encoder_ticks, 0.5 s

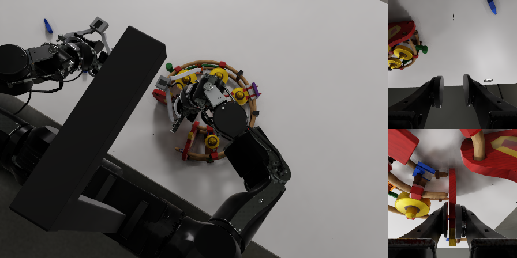R joints 47 5 -73 75 45 34 -59, 277 90 84, -2 46 -89, -100 -4 0, 10. L joints -12 -82 36 124 -78 30 35, 266 273 202, 57 -4 -82, 7 100 0, 32. Camera 38 -107 1193, 18 11 -98, 53 -85 0
2584,2107,1217,2902,2554,2439,1378,10,1916,1109,2453,3464,1156,2394,2449,32

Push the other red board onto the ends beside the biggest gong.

2608,2089,1220,2845,2552,2470,1393,0,1916,1109,2453,3464,1156,2394,2449,32
